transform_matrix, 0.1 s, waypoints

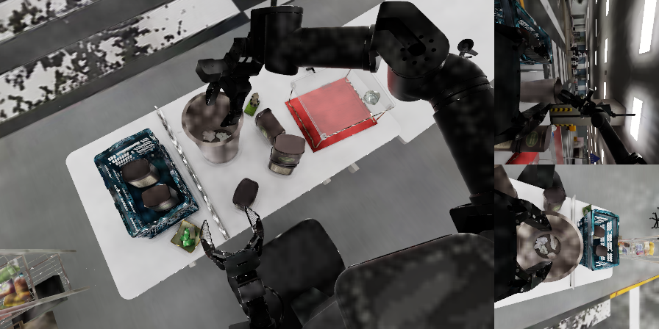R 585 -23 235, 1 52 -85, 100 -2 0, 76. L 317 106 293, 97 -23 5, -22 -97 -5, 97. Camera 208 104 956, 25 -16 -95, -54 -84 0
right matrix: 0.021 1.000 0.009 0.585 0.854 -0.022 0.520 -0.023 0.520 -0.003 -0.854 0.235; gripper: 0.076
left matrix: -0.060 -0.223 0.973 0.317 -0.035 -0.974 -0.225 0.106 0.998 -0.048 0.051 0.293; gripper: 0.097

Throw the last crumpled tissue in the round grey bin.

right matrix: 0.019 1.000 0.009 0.577 0.851 -0.021 0.525 -0.049 0.525 -0.002 -0.851 0.272
